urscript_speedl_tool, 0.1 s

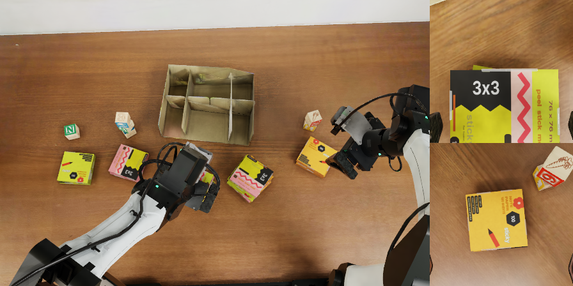R 300 772 295, -35 90 27, 63 2 77, 100. L -50 852 230, 18 90 40, 90 0 -43, 100. Camera 899, 1 93 37, 100 -1 0

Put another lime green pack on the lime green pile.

speedl(in_tool([0.000, 0.000, 0.000, 0.00, 0.00, 0.00]), a=5) # right
rq_move(1) # right
speedl(in_tool([-0.004, 0.003, -0.002, 0.00, 0.00, 0.00]), a=5) # left
rq_move(1) # left
